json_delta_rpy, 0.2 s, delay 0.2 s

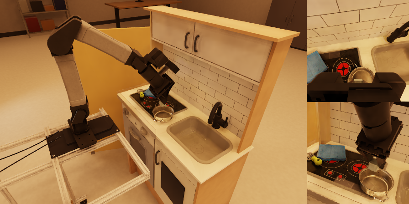R 357 -86 79, 62 -11 -78, -17 -98 0, 22. Camera -72 -678 560, 45 70 -55, 84 -54 -1

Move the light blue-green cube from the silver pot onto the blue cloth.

{"arm": {"position": {"x": 8.8, "y": 25.2, "z": -1.2}, "rotation": {"roll": -0.2, "pitch": 0.0, "yaw": 0.0}, "grip": 0.22}}
